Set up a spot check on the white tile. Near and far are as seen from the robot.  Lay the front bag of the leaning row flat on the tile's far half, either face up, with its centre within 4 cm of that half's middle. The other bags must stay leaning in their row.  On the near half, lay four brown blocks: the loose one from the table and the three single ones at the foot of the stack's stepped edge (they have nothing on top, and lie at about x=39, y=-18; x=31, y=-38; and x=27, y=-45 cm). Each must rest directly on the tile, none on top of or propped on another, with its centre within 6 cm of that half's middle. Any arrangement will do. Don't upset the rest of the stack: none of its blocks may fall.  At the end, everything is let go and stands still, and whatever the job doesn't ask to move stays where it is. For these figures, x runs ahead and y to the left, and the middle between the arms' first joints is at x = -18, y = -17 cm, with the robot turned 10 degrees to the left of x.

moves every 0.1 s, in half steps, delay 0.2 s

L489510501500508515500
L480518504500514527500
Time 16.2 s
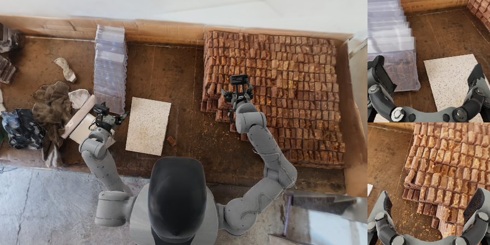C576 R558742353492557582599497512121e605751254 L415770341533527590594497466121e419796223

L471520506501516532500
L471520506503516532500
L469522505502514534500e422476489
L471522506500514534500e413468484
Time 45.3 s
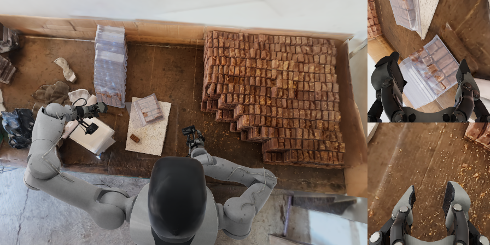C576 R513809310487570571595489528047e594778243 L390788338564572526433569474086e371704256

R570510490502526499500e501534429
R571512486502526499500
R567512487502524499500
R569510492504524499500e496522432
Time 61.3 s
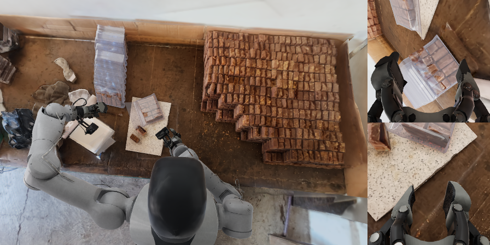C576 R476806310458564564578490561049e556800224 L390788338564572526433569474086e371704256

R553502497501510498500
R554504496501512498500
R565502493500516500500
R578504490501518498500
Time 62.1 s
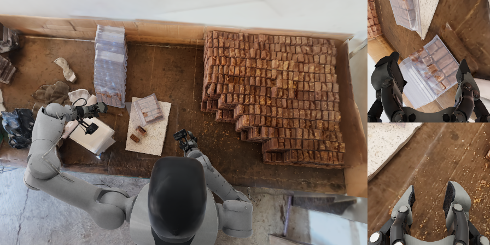C576 R500807307472564571589489545049e570799214 L390788338564572526433569474086e371704256

R553504491499512498500e532488478
R551504491501514498500e532486478
R566502489502518499500
R576504484501520498500
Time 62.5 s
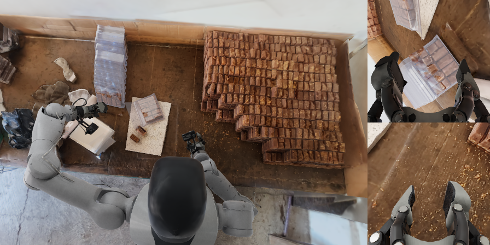C576 R512807306480564574593488535049e575797208 L390788338564572526433569474086e371704256

R554504489501514498500
R553504491501516498500
R565504493501520498500
R576504492501522498500
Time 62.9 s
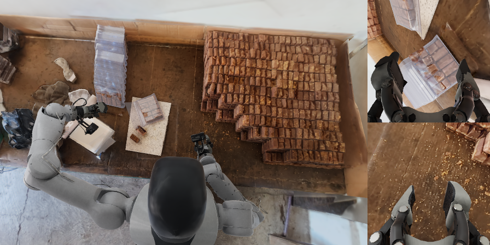C576 R524808303490563577596488523049e581794202 L390788338564572526433569474086e371704256

R576504496501524498500
R577506501501524498500
R574506504501524498500
R575506500501522498500
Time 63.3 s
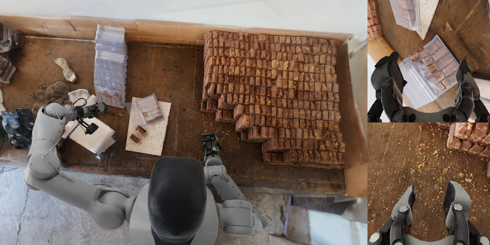C576 R538808303502563578599487508049e584791197 L390788338564572526433569474086e371704256

R576506496501522498500
R580508493501522498500
R554504496501514498500
R550510486499512498500
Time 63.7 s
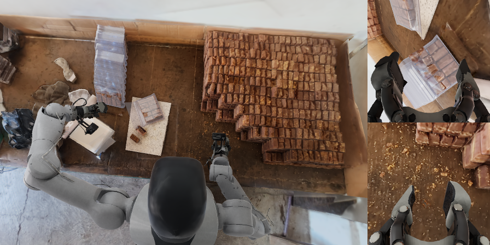C576 R553809303515562577599486492049e587789192 L390788338564572526433569474086e371704256

R557518478500514500500
R563520473500516500500e491482447
R551518476499512498500e482490455
R538518486498510499500
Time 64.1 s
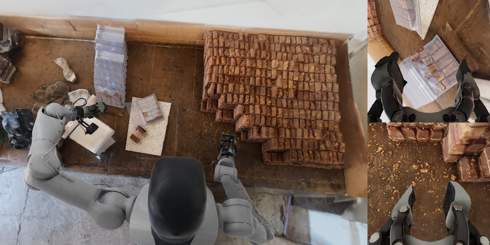C576 R564811300523562575597486482049e588786187 L390788338564572526433569474086e371704256

R530520497498508501500
R527518500500506500500
R523512501500506500500
R517512499e480506490
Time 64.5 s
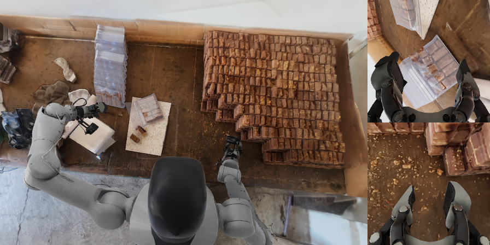C576 R571815298527562573596486477049e586785181 L390788338564572526433569474086e371704256

R516510501500504500500e478508489
R517510499
R515510498500504500500
R515510498
